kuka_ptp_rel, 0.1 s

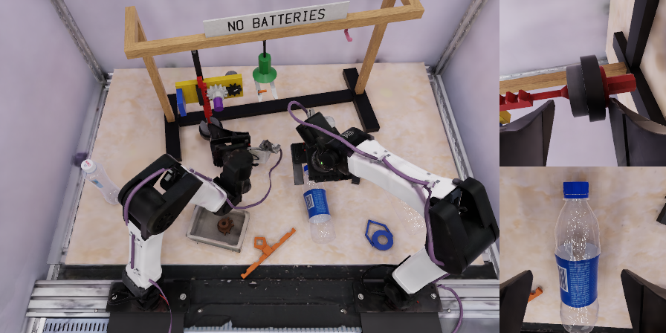R joints 36 90 68 -46 13 28, 281 -126 112, 41 4 -91, 10 -99 0, 87. L joints -41 114 45 58 -54 86, 415 149 125, 97 22 -12, -13 6 -99, 52. Camera -157 16 960, 49 4 -87, 1 -100 -4

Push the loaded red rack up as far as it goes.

R: GRIP(87.3)
L: PTP_REL {A1 -0.01, A2 -0.78, A3 0.26, A4 -1.09, A5 0.05, A6 -0.07}
L: GRIP(51.2)
